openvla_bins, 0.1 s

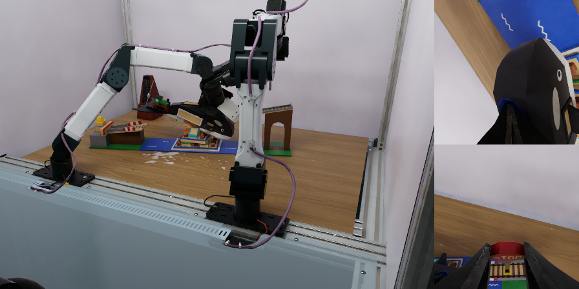R 180 -291 1195, 11 14 98, 99 2 -12, 31. L 17 -107 1276, 21 47 86, -62 74 -26, 0. Camera 503, 0 -93 -37

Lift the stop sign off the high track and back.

128 128 128 128 128 128 53 128 128 128 128 128 128 0
